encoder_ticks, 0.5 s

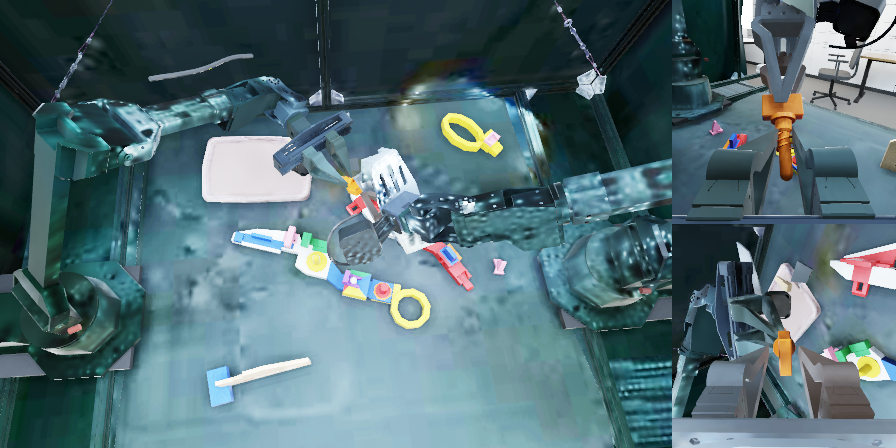R joints -2 -2 24 -57 43 -1, 130 -35 196, 58 51 -63, -55 -33 -77, 28. L joints 43 40 -8 -83 94 -62, 159 -12 175, -83 -56 -6, -56 82 7, 13. Camera -168 27 795, 37 -3 -93, -9 -100 -1
2029,2029,2320,1404,2539,2041,28,2543,2505,1954,1103,3119,1337,13

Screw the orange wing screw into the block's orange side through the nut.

2029,2030,2324,1401,2536,2042,0,2542,2505,1954,1104,3118,1337,0
